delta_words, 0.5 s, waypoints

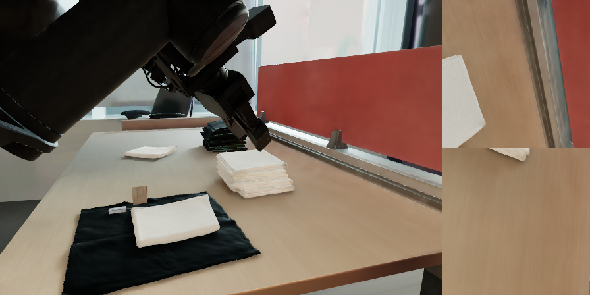R 52 92 494, 51 76 40, 50 12 -86, 47. L -22 71 956, 81 53 -24, -24 -7 -97, 69. Camera 296, 0 22 98, 100 0 0

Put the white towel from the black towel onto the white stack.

R left 73 down 27 away 4 tipnear 7 cw 2 tipleft 13 close 1 L left 64 down 2 away 9 tipaway 1 cw 9 tipleft 7 close 17
